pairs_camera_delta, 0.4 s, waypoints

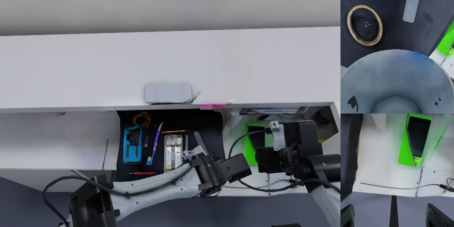R 297 127 713, -2 7 100, 100 -9 3, 71. L 133 199 756, 20 21 96, 79 -61 -3, 71. Camera 1014, -2 -46 -89

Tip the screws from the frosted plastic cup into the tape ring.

R: position x=+0 y=+0 z=+0 rotation rx=+0.0 ry=+0.1 rz=-0.4 grip=+1 | L: position x=+1 y=-5 z=-5 rotation rx=+2.2 ry=-0.5 rz=-0.3 grip=-5
